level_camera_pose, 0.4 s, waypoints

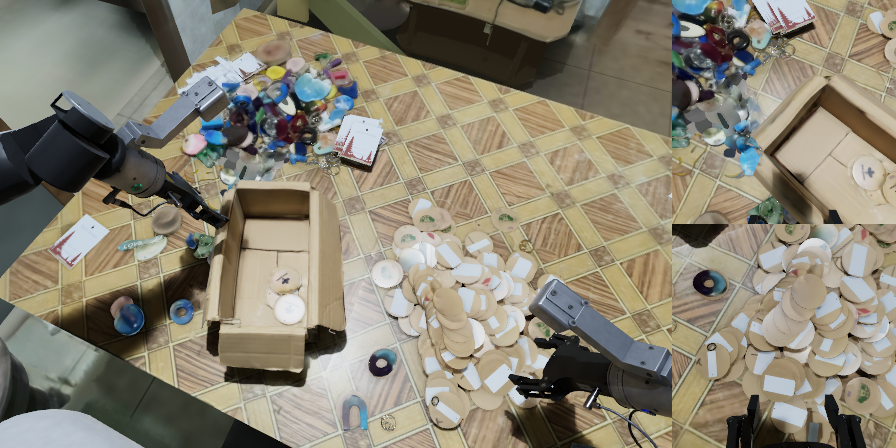R 282 645 130, -32 90 30, 69 0 73, 62. L -209 607 369, 28 93 24, 69 -2 -72, 68. Camera 762, 0 88 48, 100 0 0
R570661283468590530569500573062 L448652342528593524569498428068

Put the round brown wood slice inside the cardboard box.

L417675351509596527595500470069
